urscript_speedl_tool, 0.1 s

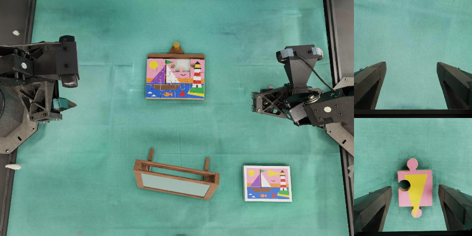R 247 642 180, -3 92 39, 100 0 6, 47. L -236 551 166, 30 95 4, 15 -1 -99, 51. Camera 664, 0 98 19, 100 0 0

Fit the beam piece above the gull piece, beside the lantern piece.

speedl(in_tool([0.011, -0.010, -0.024, 0.08, 0.00, 0.04]), a=5) # right
rq_move(158) # right
speedl(in_tool([0.011, 0.029, 0.013, -0.10, 0.49, -0.04]), a=5) # left
rq_move(53) # left
